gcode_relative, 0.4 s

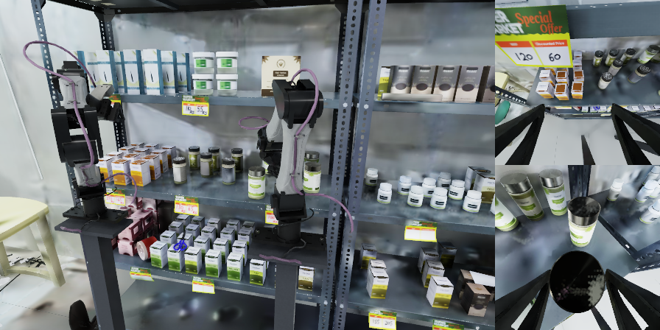R 326 -285 102, 69 -39 -61, -48 -88 2, 74. L 192 356 308, 84 1 -54, 0 -100 -2, 90. Camera -730 -366 477, 93 22 -31, 23 -97 0

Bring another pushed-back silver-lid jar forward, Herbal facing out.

T1 G91 G1 X-0.5 Y0.2 Z-0.5 A0.2 B0.3 C0.0 S51.1
